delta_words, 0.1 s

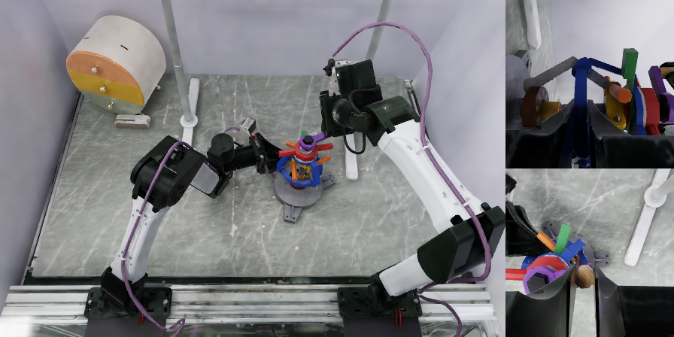R 206 701 537, -16 73 66, 97 -1 25, 17. L 128 844 533, 96 -4 29, -5 -100 4, 12. Camera 954, 3 86 51, 100 -4 0

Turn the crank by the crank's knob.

R right 19 down 17 near 12 tipnear 4 tipright 4 close 17 L left 14 down 10 away 26 tipnear 2 ccw 7 tipleft 1 close 12
